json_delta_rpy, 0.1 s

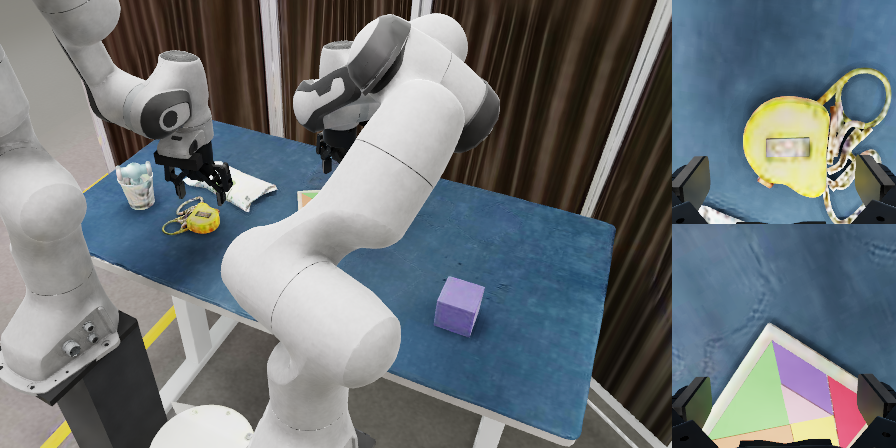R 596 24 60, 0 -1 -100, -38 -93 1, 85. L 355 240 79, 0 1 -100, -25 97 1, 85. Camera -407 -507 856, 68 36 -64, 48 -88 1

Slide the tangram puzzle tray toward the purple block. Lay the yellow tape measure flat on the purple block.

{"right": {"position": {"x": 2.2, "y": 0.8, "z": -0.6}, "rotation": {"roll": 0.1, "pitch": -0.3, "yaw": 2.8}}}
